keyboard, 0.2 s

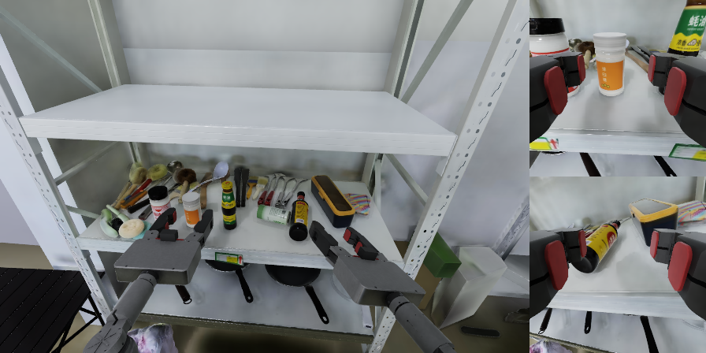R 221 551 611, -21 20 96, 94 31 14, 106. L -243 539 669, 6 16 98, 100 5 -7, 106. Base. Camera 623, 1 50 87, 100 -1 0

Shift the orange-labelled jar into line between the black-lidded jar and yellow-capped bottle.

L> w12 x1
